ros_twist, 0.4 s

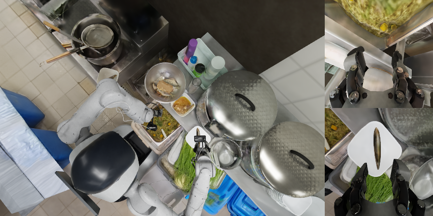R 429 -322 130, 45 29 -84, 71 -69 14, 51. L 388 43 24, 37 -12 -92, -48 83 -30, 56. Camera 297 -85 1348, 10 9 -99, 70 -72 1

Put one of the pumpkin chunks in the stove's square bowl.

right_twist: {linear: {x: 0.000, y: 0.000, z: 0.000}, angular: {x: 0.00, y: 0.00, z: 0.00}}
right_gripper: {position: 0.052}
left_twist: {linear: {x: 0.003, y: -0.009, z: -0.047}, angular: {x: 0.04, y: 0.00, z: 0.00}}
left_gripper: {position: 0.056}
